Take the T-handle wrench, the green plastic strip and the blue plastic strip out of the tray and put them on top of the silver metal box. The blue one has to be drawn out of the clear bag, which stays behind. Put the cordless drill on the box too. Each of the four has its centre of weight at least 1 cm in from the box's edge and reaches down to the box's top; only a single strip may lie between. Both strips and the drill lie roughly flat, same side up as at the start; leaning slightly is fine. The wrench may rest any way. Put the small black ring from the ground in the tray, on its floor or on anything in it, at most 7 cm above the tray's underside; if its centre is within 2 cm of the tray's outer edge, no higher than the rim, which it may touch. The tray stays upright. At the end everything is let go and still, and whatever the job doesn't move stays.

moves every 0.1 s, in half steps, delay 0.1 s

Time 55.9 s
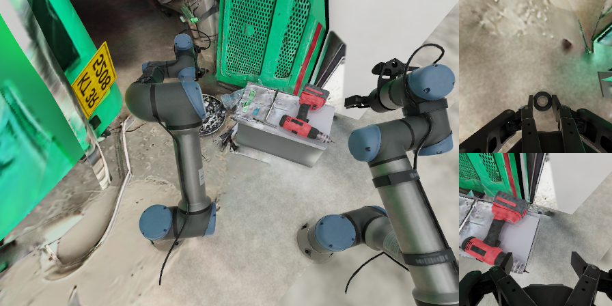C564 R610669376504588547600499493088 L453758490503596527599500489030

L531480366
L528486367
L522490388
L515494426
L507498466
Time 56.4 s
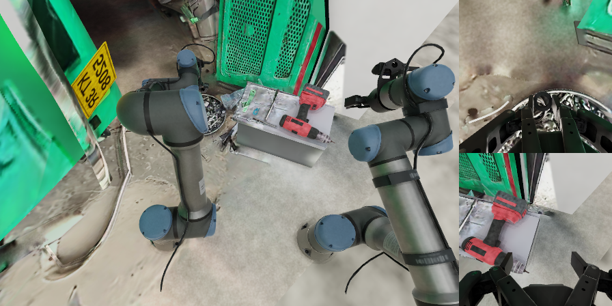C564 R610669376504588547600499493088 L459754461503596527599500489030

L503500493
hold
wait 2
L506508479
L515526431
L525540385
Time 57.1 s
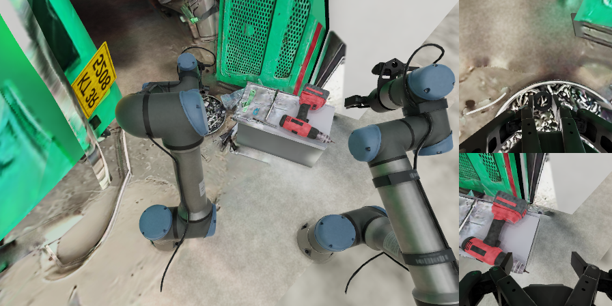C564 R610669376504588547600499493088 L460755458503596527599500489030

L522536392
L513518443
L502504484
hold
hold
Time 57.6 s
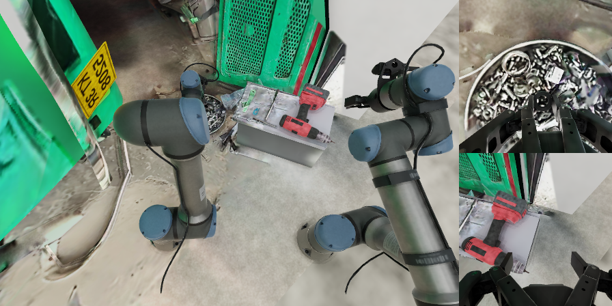C564 R610669376504588547600499493088 L463760442503596527599500489030

hold
hold
L500500500500500500514
L500500500500500500514
L500500500500500500514
L500498500500500500509
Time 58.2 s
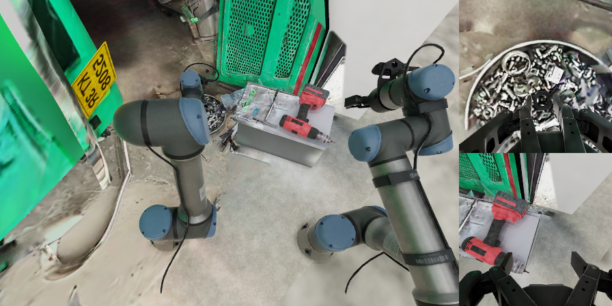C564 R610669376504588547600499493088 L463760442503596527599500489044

L500486500
L500474500
L499466502
L499476502
L499488502
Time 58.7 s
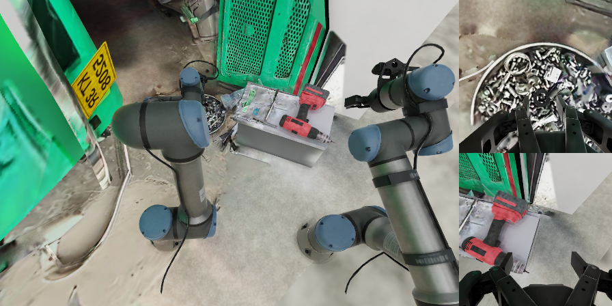C564 R610669376504588547600499493088 L463756442503596527599500489044

hold
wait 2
L498466504
L499392502
L500324496
L501334487
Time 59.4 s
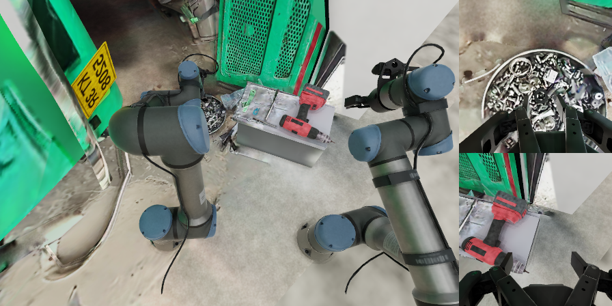C564 R610669376504588547600499493088 L463739442503596527599500489044

L500410489
L500478496
hold
hold
hold
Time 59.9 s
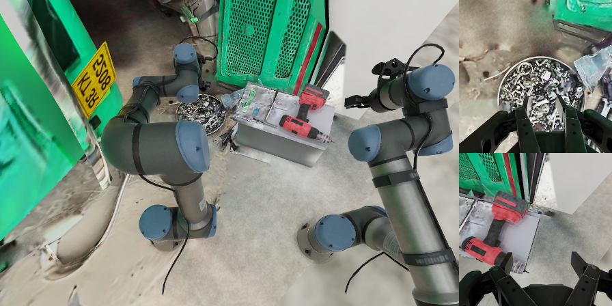C564 R610669376504588547600499493088 L463728441503596527599500489044

hold
hold
hold
hold
hold
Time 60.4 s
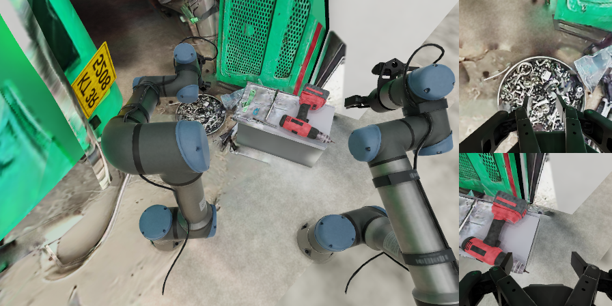C564 R610669376504588547600499493088 L463728441503596527599500489044

hold
hold
hold
hold
hold
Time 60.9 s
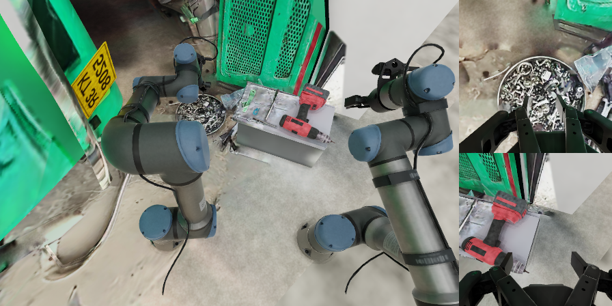C564 R610669376504588547600499493088 L463728441503596527599500489044

done
